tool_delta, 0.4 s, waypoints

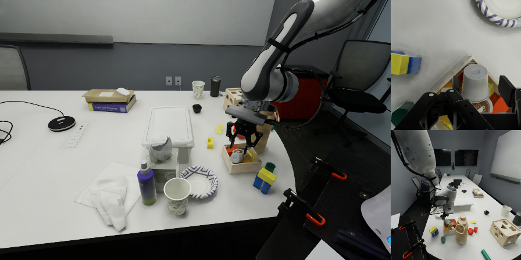R 192 486 576, -15 96 -22, -83 0 56, 54. Camera 605, 2 57 82, 100 -4 0

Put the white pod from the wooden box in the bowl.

R498503541500503502499
